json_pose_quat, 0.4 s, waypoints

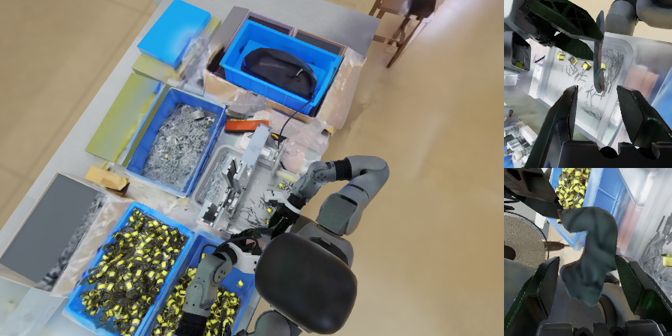R 97 -43 119, 14 91 -39, 29 -42 -86, 57. L 139 4 149, -27 -60 -75, -36 79 -50, 39. Camera 146 -6 853, 13 -23 -96, -86 -50 0
{"right": {"position": [0.097, -0.043, 0.119], "rotation": [0.533, -0.830, -0.085, -0.138], "gripper": 0.057}, "left": {"position": [0.139, 0.004, 0.149], "rotation": [0.191, 0.133, -0.926, 0.297], "gripper": 0.039}}

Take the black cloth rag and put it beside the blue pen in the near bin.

{"right": {"position": [0.098, -0.043, 0.119], "rotation": [0.533, -0.830, -0.086, -0.139], "gripper": 0.050}, "left": {"position": [0.131, -0.011, 0.129], "rotation": [0.193, 0.135, -0.926, 0.294], "gripper": 0.040}}
